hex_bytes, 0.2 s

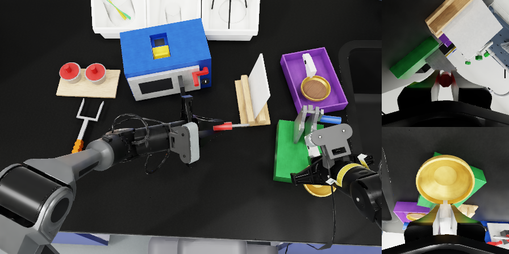R 235 739 248, -12 84 54, -97 1 -24, 16. L 21 733 331, 90 30 30, -2 -68 73, 15. Camera 845, -5 91 41, 100 5 0

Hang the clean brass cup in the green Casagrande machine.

7F98067FD800800800FF97C67D7A4189B73287BFFF
